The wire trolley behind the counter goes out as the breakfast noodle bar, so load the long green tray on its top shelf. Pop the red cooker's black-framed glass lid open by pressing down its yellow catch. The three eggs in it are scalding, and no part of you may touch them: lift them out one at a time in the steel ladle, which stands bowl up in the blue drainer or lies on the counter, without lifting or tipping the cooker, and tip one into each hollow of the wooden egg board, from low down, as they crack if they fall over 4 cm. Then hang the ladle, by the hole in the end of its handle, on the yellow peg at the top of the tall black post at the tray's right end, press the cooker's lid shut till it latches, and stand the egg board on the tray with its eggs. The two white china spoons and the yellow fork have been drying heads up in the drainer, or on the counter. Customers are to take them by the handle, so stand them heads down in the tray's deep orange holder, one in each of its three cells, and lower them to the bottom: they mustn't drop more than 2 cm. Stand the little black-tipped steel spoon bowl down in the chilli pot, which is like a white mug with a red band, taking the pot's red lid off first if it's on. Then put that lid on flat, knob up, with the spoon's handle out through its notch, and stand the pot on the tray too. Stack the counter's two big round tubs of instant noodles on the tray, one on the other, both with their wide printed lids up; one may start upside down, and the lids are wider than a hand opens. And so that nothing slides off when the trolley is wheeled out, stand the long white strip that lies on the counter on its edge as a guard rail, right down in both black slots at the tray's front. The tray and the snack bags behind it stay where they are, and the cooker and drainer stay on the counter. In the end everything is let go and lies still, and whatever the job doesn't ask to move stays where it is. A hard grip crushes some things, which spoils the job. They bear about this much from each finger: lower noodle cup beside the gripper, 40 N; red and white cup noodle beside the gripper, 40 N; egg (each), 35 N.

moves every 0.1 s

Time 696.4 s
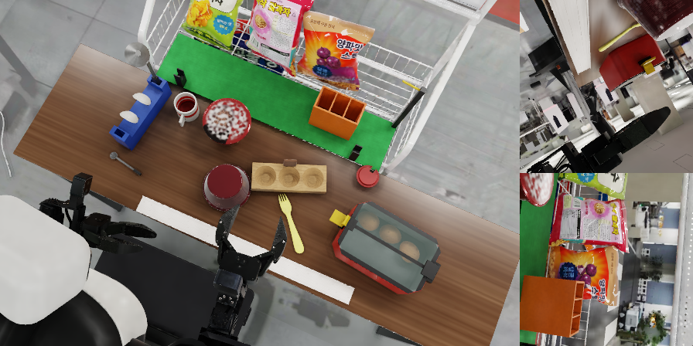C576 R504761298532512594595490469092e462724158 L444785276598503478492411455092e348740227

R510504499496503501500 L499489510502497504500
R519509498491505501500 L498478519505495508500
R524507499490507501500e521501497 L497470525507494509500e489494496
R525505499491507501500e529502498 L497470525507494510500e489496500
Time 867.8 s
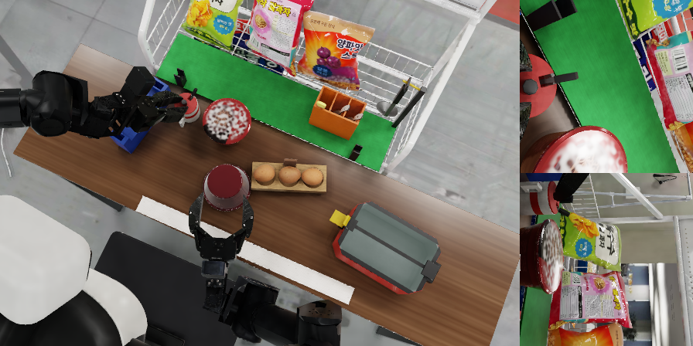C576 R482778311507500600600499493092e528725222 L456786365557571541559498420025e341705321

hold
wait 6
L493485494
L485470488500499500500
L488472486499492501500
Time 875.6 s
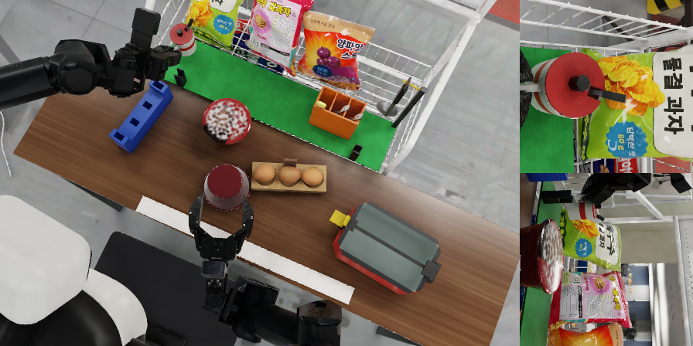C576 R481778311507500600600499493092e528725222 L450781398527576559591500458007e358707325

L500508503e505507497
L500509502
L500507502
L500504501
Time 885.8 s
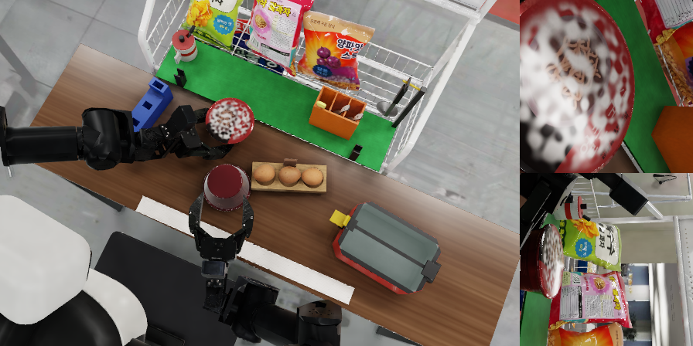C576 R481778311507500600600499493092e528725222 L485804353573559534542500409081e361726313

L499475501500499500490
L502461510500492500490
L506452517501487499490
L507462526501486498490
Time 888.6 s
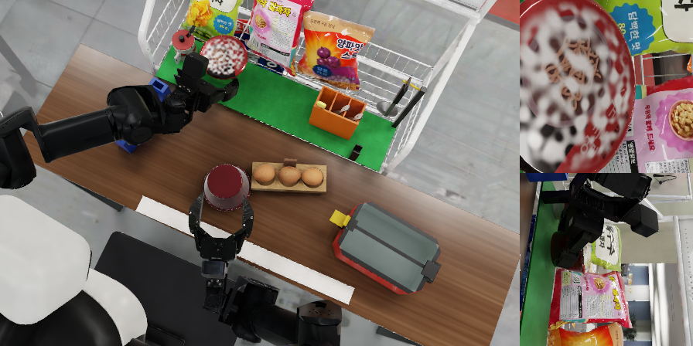C576 R481778311507500600600499493092e528725222 L480796393539560570587501450080e382726311

L505494501
L503497500
L501498500
hold
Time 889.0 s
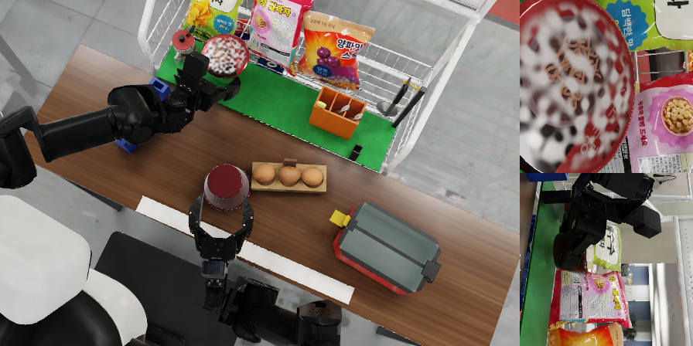C576 R481778311507500600600499493092e528725222 L482795393540559570587500450080e382726311

hold
hold
hold
L499505499
L498509498
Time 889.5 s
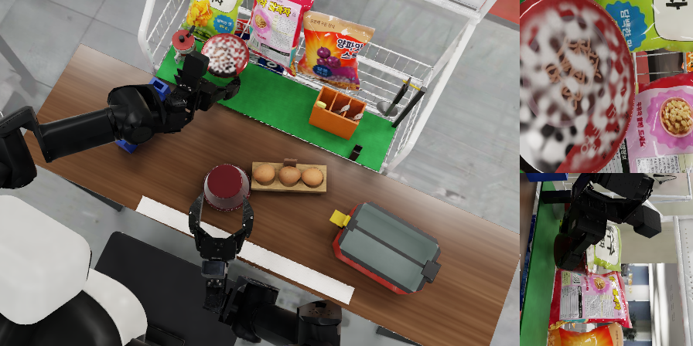C576 R481778311507500600600499493092e528725222 L481795394540559570587500450080e382726311

L498511496
L499511495500499501490
L500508496
L500508496
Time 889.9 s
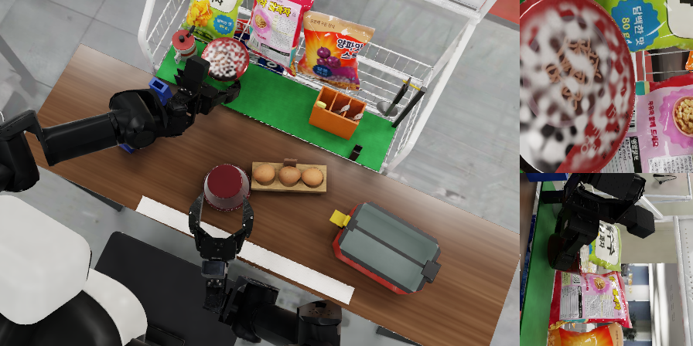C576 R481778311507500600600499493092e528725222 L481798393540559571587500451080e383727309

L498509498
L499508498
L501505497499501500514
L501503498500501500512
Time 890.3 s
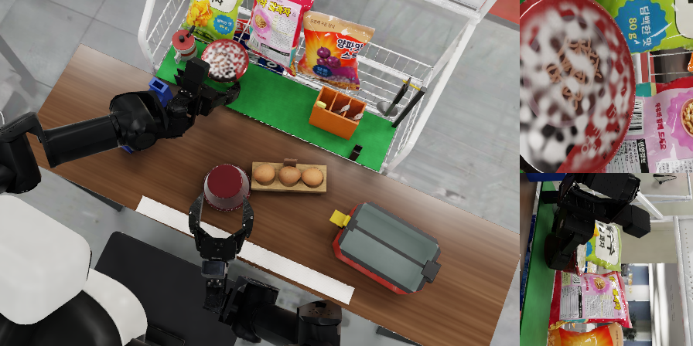C576 R481778311507500600600499493092e528725222 L481800393539559571587500451082e384727309

L500502499500500500510
L499502499500500500505
L500502498
L500503497
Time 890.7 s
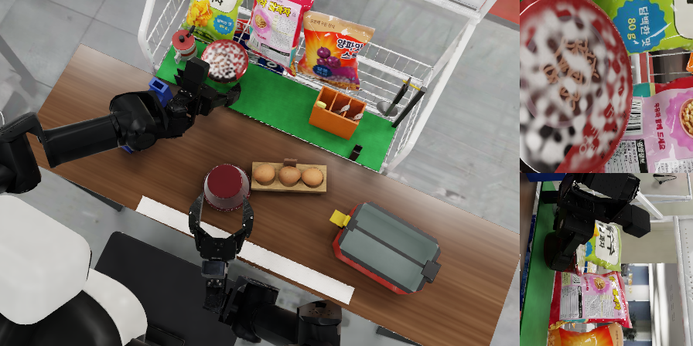C576 R481778311507500600600499493092e528725222 L481800393540558571587500451092e384728309

L499503498
L500502499
hold
hold
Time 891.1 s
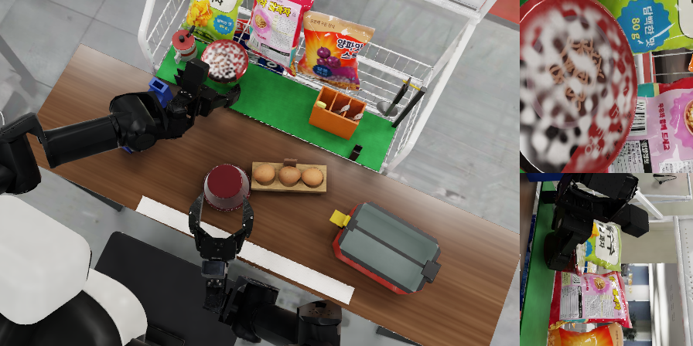C576 R481778311507500600600499493092e528725223 L481801392540559571587500451092e383728309

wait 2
R500511509 L494497489
R500522517 L488495478
R501521517 L483488474
R502516512 L485480475
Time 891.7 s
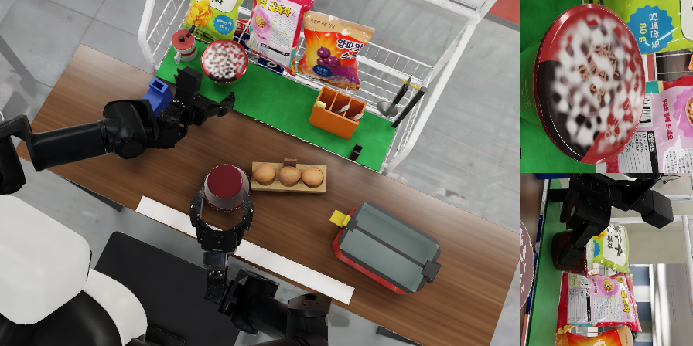C576 R481785316507500600600500493092e523729226 L477797384540559570587500450092e374730308

R502511508 L489476482
R501506505500501500493 L488476483
R501502502500501500493 L485475482
R499500500500500500486 L487476484
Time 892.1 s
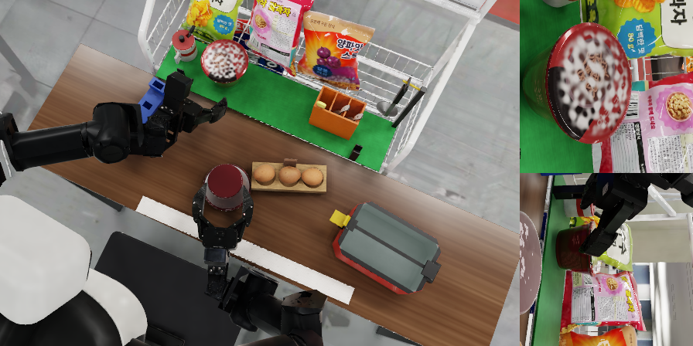C576 R482787318508500600600499492088e521731227 L473788378540559570587500450092e365730309

R500500500500500500486 L480479488499501501500
R500500500500500500486 L472481490499502502500
R500500500500500500486 L465480494499501502500
R500500500500500500493 L479487495
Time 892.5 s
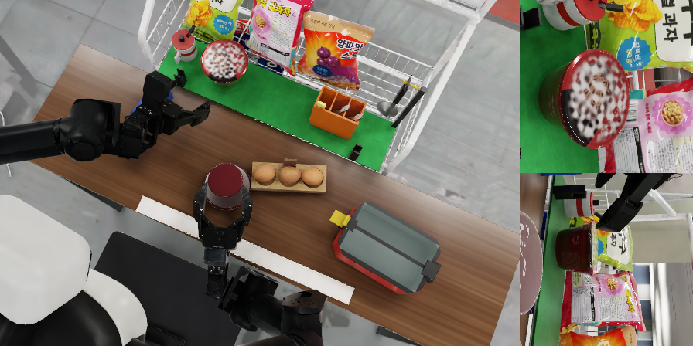C576 R482787318508500600600499492084e521731227 L464779373542560568585500448092e352726310

R500500500500500500493 L478488496500501501500e478496497
R500500500500500500493 L471487494499502502500e470493496
L465485496499502502500
L477487497
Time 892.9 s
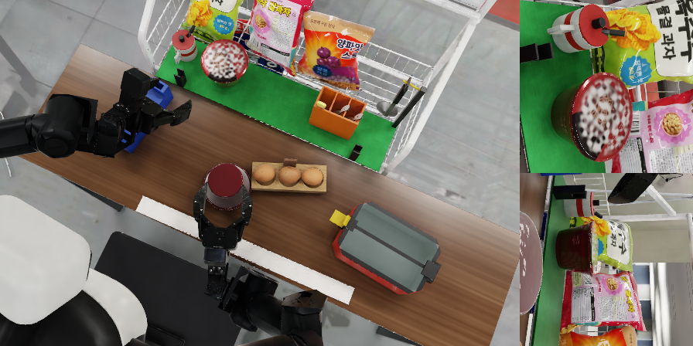C576 R482787318508500600600499492084e521731227 L453774371542562566584501445092e342723309

L481490496499502501500
L482492495
L482491499
L487494497499501500500
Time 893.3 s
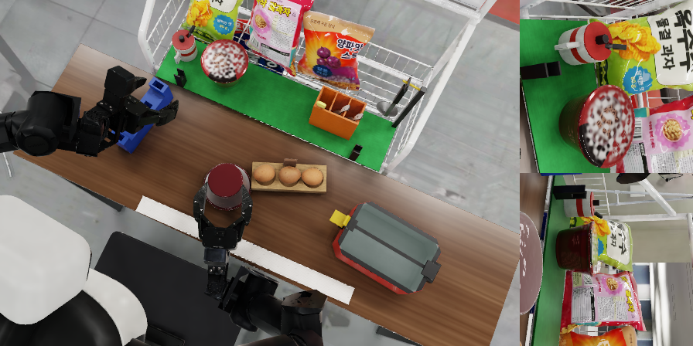C576 R482787318508500600600499492084e521731227 L447771369543563564583501444092e335719309

L489495497
L491495499500501501500
L493496498
L493496499
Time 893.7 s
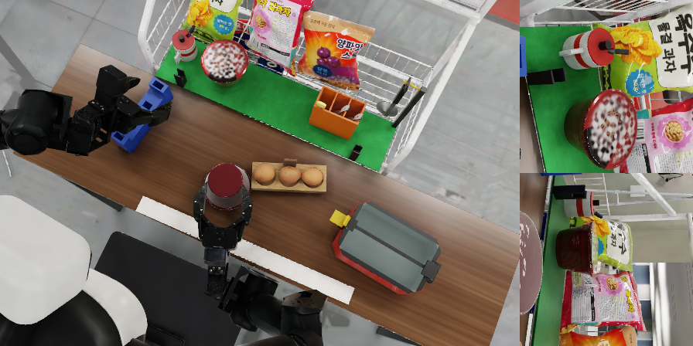C576 R482787318508500600600499492084e521731227 L444769368544564564582501443092e332717309

L492496499500501500500
L492497498
L494498500
L498499500
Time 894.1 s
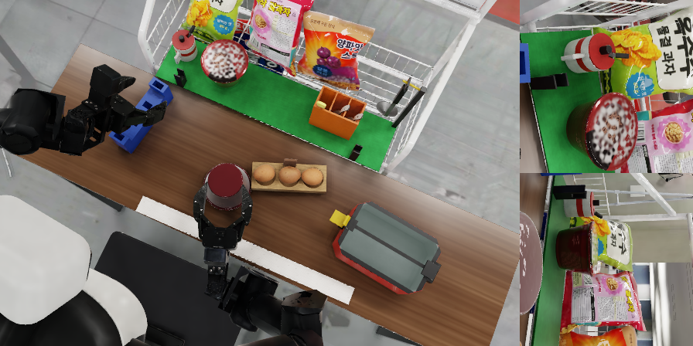C576 R482787318508500600600499492084e521731227 L442768368544564563581501442092e329715308

hold
hold
hold
R500500500500500500514
R500500500500500500509
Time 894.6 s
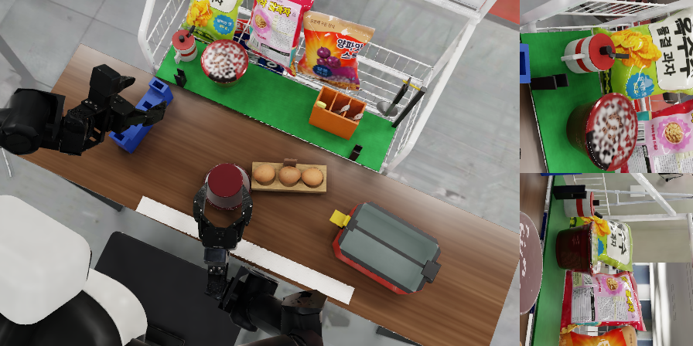C576 R482787318508500600600499492086e521731227 L442768368544564563581501442092e329715308

R500500500500500500507
hold
hold
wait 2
R500500503
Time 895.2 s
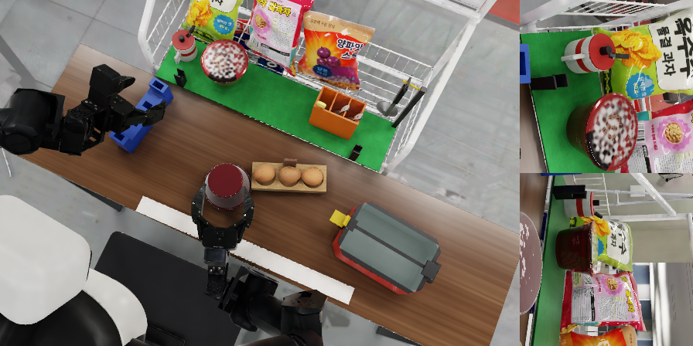C576 R482787318508500600600499492091e521731227 L442768368544564563581501442092e329715308

R500500506
R500499508
R501499506501500500493
R501499503501500500493
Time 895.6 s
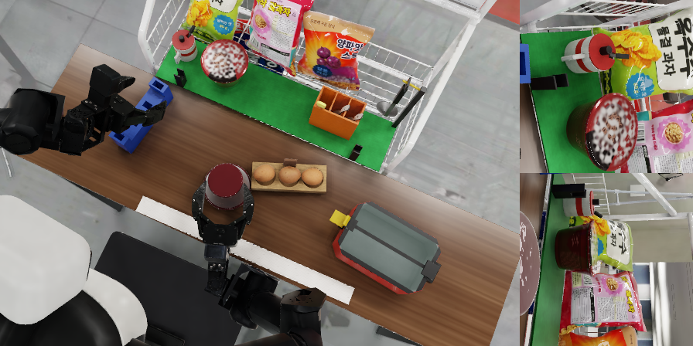C576 R482787319508500600600500492091e521731228 L442768368544564563581501442092e329715308

R500499501500500500486
R499500500500500500486
R500500501500500500486
R500500501500500500486
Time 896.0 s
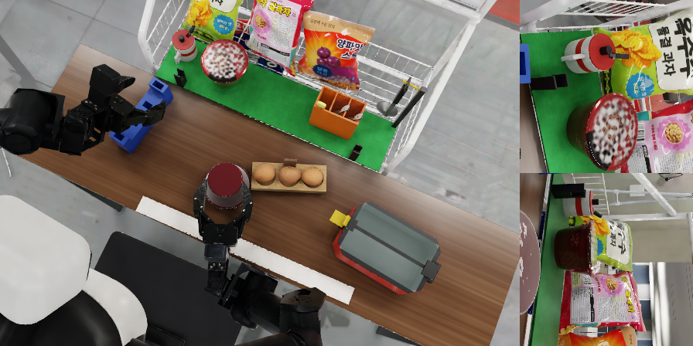C576 R482787320508500600600500492085e521731228 L442768368544564563581501442092e329715308

R500500500500500500493
R500499500500500500493
R500499500500500500493
hold
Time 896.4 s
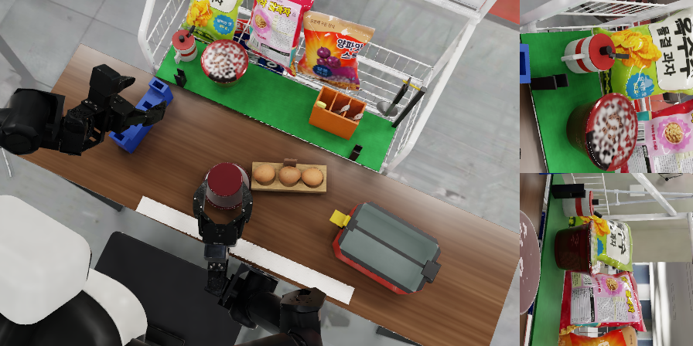C576 R482787320508500600600500492085e521731228 L442768368544564563581501442092e329715308

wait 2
R498485501
R496471501
R495461502
R493460501
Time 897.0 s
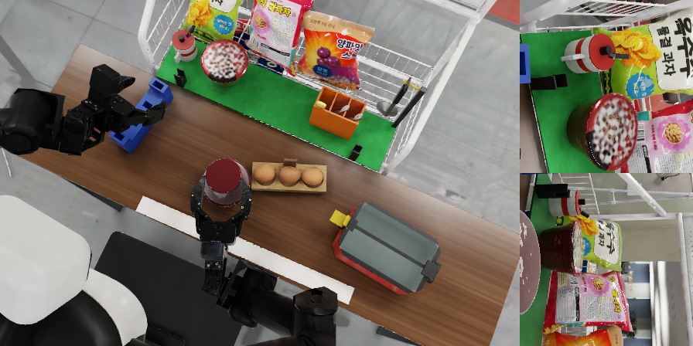C576 R481777320508500600600499492085e528724227 L442768368544564563581501442092e329715308

R493460506499498495490
R494460512498497490490
R497470525498496487490
R497483533498495485490
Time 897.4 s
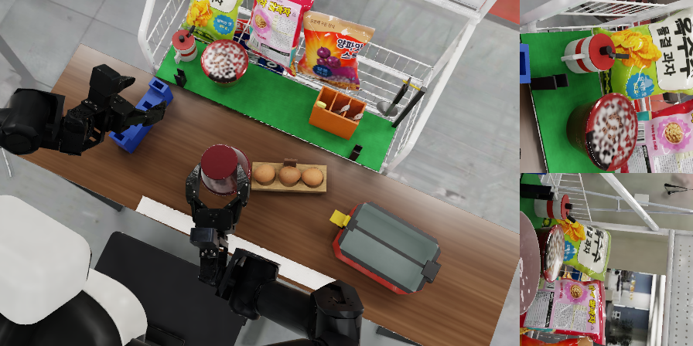C576 R480765325505503600599486496085e535714228 L442768368544564563581501442092e329715308

R499492525499497489490
R500495525499497489490
R497498531498496487490
R499494529499497489490
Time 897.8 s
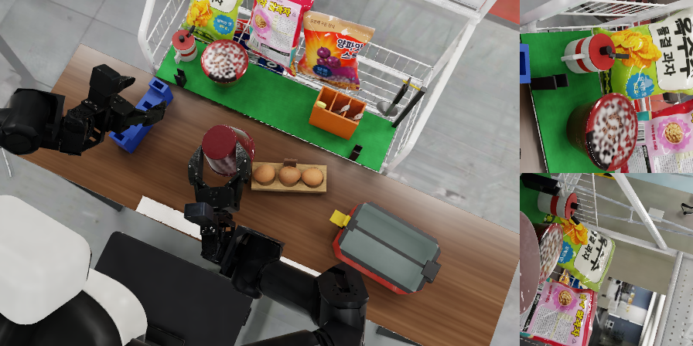C576 R479764336500505600595468501085e537709234 L442768368544564563581501442092e329715308

R500495530499497489490
R500499534498496486490
R500496531500497488490
R501496531500497488490
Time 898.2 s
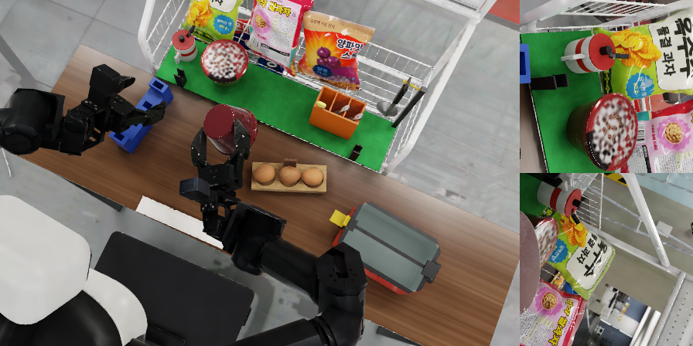C576 R479764349496508600587451507085e536705242 L442768368544564563581501442092e329715308

R500500534498496486490
R502496531499497488490
R502495516502497473490
R501499504503496456490
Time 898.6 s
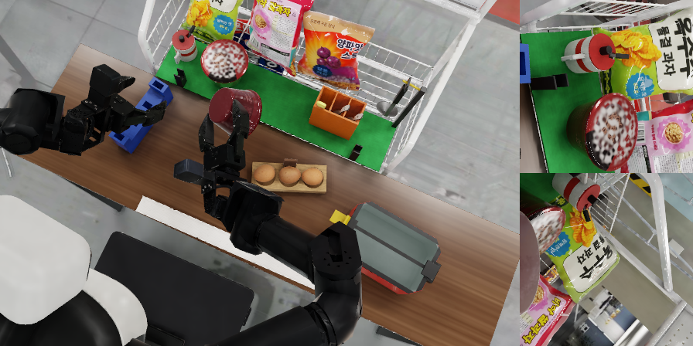C576 R480764358495510599572431510085e534701248 L442768368544564563581501442092e329715308

R496498500503494450490
R495496501503493449490
R497497500503493449490
R497497500503494449490
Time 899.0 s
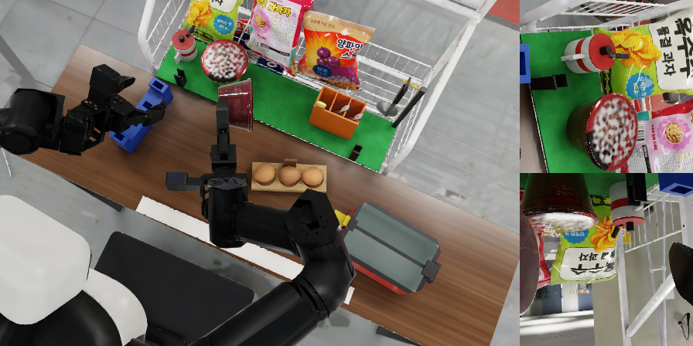C576 R481764358495510599496401510085e527692263 L442768368544564563581501442092e329715308

R497499499503494449490
R496499500503493449490
R498500500503494449490
R500499501503494448490
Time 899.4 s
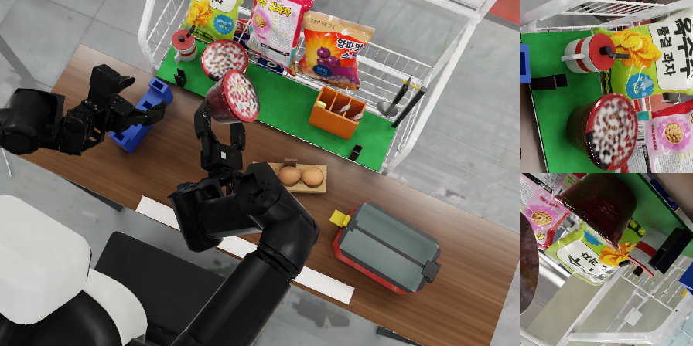C576 R480764358494510599436423504085e513690276 L442768368544564563581501442092e329715308

R500500515502494463490
R501494535502493473490e467488517
R504493530502496485490
R504499525500496488490
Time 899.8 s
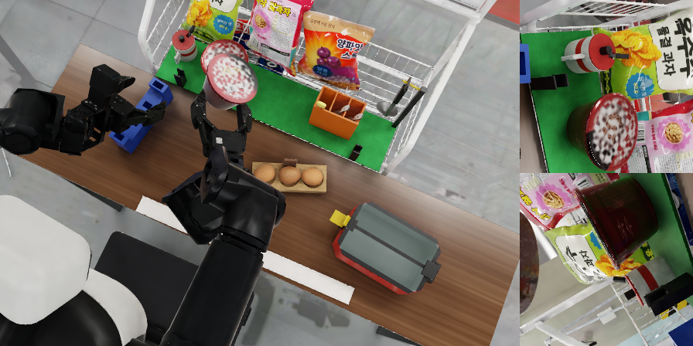C576 R480764367490512599412453497085e499686284 L442768368544564563581501442092e329715308

R500501532499495486490
R503500526500496488490
R504499528500496487490
R502500533500495485490
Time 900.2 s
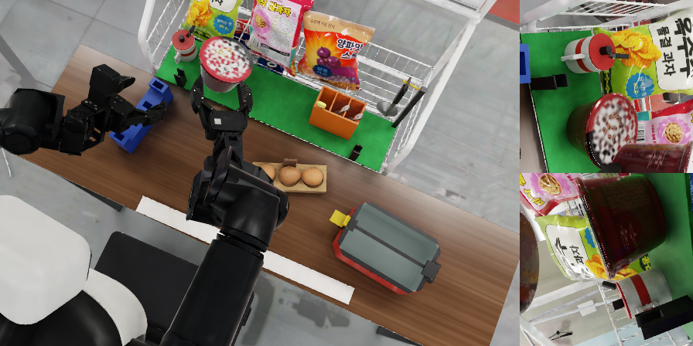C576 R479765377486515598406467492085e500686283 L442768368544564563581501442092e329715308

R505497527501497489490
R505498525501497490490
R498501524500496489490
R502500524500497489490
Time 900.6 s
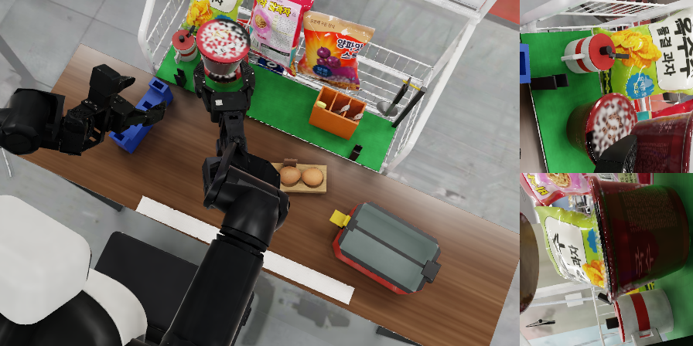C576 R480765389484518597402484486085e500687283 L442768368544564563581501442092e329715308

R502500516500498494490
R501504511501498495490
R498508509501498495490e503513496
R499509508500498495490
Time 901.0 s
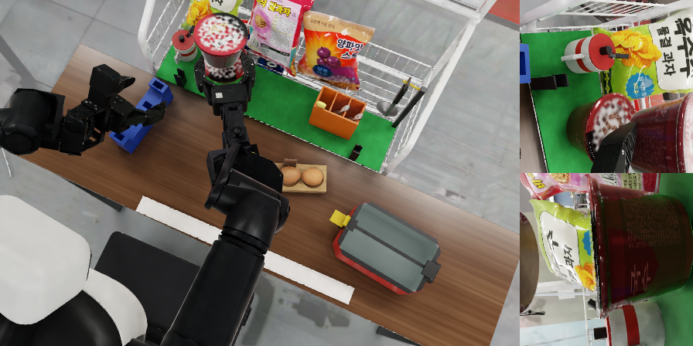C576 R480767393482520596402492483085e501690282 L442768368544564563581501442092e329715308

R502505507500499496490
R500504506500499496490
R498506505500498496490e505511495
R499506505500498496490e508513493
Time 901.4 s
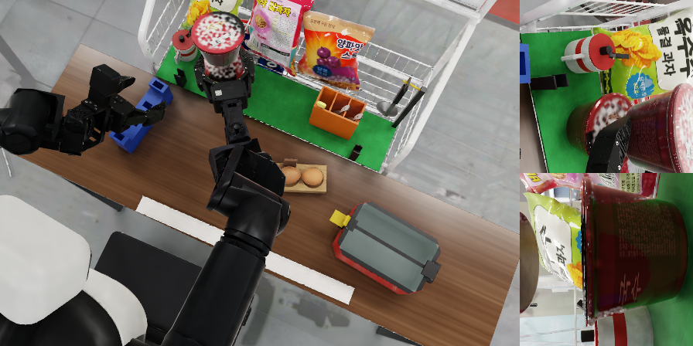C576 R479769395480521596402499480085e501693281 L442768368544564563581501442092e329715308

R504504506501500497490
R501501505
R499502502
hold
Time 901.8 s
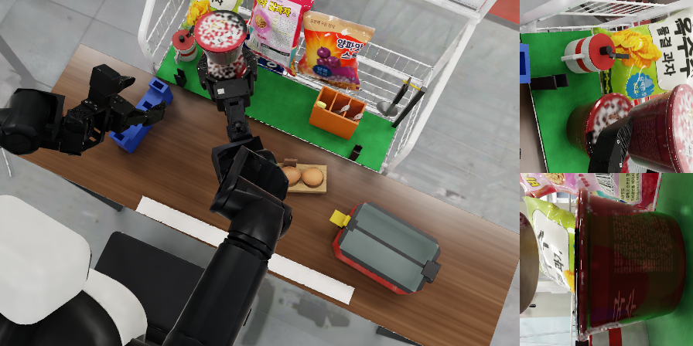C576 R480770397481521596402501480085e502695280 L442768368544564563581501442092e329715308

hold
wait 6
R500507501500500501506
R500514501
R500515501
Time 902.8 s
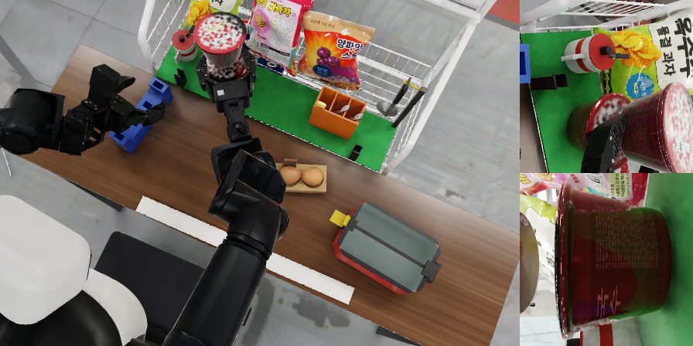C576 R479773397480521596402500480085e501699279 L442768368544564563581501442092e329715308

R501512501
R501508502e505515491
R501509501e506515490
R506504501
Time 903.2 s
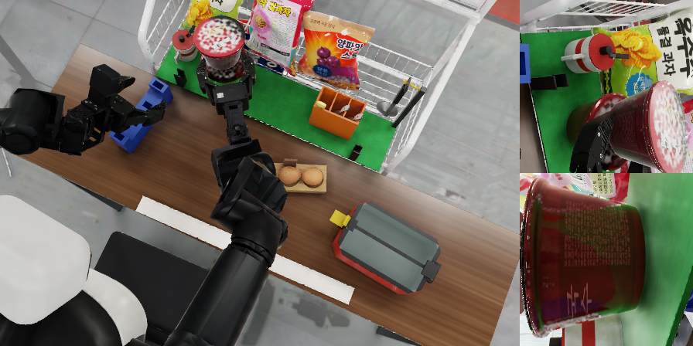C576 R479777397480521596402500480085e501705277 L442768368544564563581501442092e329715308

R503502501
R502504500
R502507498
R501507497e504510493
